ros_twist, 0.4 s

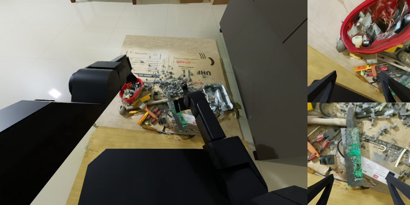R 545 -143 174, 30 1 -95, 23 -97 6, 94. L 667 202 187, -14 2 -99, 56 -83 -9, 77. Base. Camera 220 26 770, 50 1 -86, 0 -100 -1

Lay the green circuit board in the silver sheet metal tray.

right_twist: {linear: {x: -0.004, y: 0.004, z: -0.015}, angular: {x: 0.00, y: 0.05, z: 0.00}}
right_gripper: {position: 0.093}
left_twist: {linear: {x: 0.014, y: 0.003, z: -0.010}, angular: {x: 0.00, y: -0.02, z: 0.01}}
left_gripper: {position: 0.077}
cmd_vel: {linear: {x: 0.000, y: 0.000}, angular: {z: 0.000}}
